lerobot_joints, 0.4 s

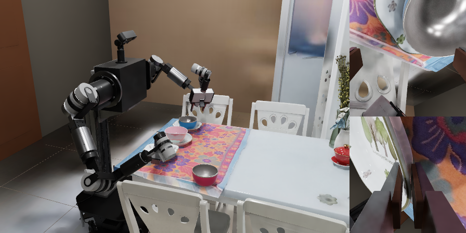R joints 134 -63 -107 -92 95 119 39, 337 -281 63, -33 65 -69, 7 -71 -70, 6. L joints -146 -91 147 -100 -80 143 -42, 391 279 144, -31 32 -90, -81 -58 7, 73. Camera 940 -1681 836, -32 88 -34, 94 34 0
{"right_j1.pos": 134.0, "right_j2.pos": -62.9, "right_j3.pos": -106.7, "right_j4.pos": -91.6, "right_j5.pos": 94.8, "right_j6.pos": 118.6, "right_j7.pos": 38.7, "right_grip.pos": 8, "left_j1.pos": -146.0, "left_j2.pos": -90.9, "left_j3.pos": 146.8, "left_j4.pos": -99.9, "left_j5.pos": -80.1, "left_j6.pos": 143.3, "left_j7.pos": -42.0, "left_grip.pos": 99}

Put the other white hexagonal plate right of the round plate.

{"right_j1.pos": 132.9, "right_j2.pos": -62.7, "right_j3.pos": -107.1, "right_j4.pos": -91.1, "right_j5.pos": 93.8, "right_j6.pos": 117.7, "right_j7.pos": 37.0, "right_grip.pos": 0, "left_j1.pos": -146.0, "left_j2.pos": -90.9, "left_j3.pos": 146.8, "left_j4.pos": -99.9, "left_j5.pos": -80.1, "left_j6.pos": 143.3, "left_j7.pos": -42.0, "left_grip.pos": 99}
